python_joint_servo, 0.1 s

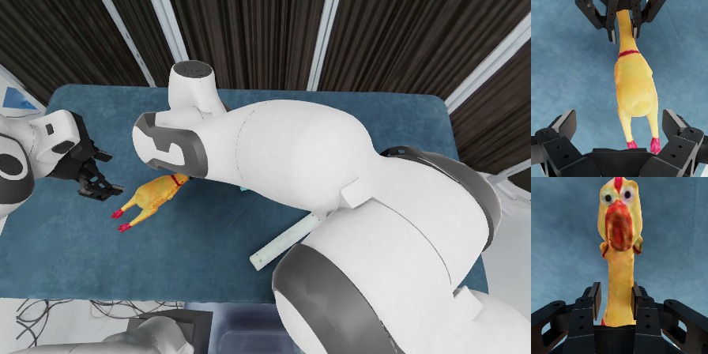R joints 30 30 13 -105 16 133 34, 444 223 130, -21 24 -95, -75 -66 0, 29. L joints 7 -29 17 -156 -15 132 44, 371 349 250, 18 -28 -94, -84 -55 0, 85. Camera 144 -19 844, 38 4 -92, 8 -100 -1
right.servo_j([0.517, 0.523, 0.235, -1.831, 0.283, 2.319, 0.597])
right.gripper.move(0.029)
left.servo_j([0.120, -0.498, 0.303, -2.731, -0.256, 2.298, 0.761])
left.gripper.move(0.085)

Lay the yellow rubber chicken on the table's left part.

right.servo_j([0.491, 0.473, 0.238, -1.879, 0.336, 2.339, 0.623])
right.gripper.move(0.000)
left.servo_j([0.103, -0.516, 0.280, -2.746, -0.275, 2.311, 0.732])
